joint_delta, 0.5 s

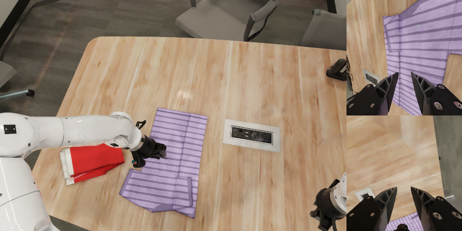R joints 83 -51 -118 -107 -124 -6 -52, 294 -439 236, 0 0 -100, -94 34 0, 33. L joints -18 -52 51 -100 15 -25 -13, 397 63 93, 3 -50 -87, -5 86 -50, 29. Camera 90 -53 1054, 45 10 -89, 21 -98 0

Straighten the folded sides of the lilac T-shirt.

R500500500500500500500501 L445488551489493484414506
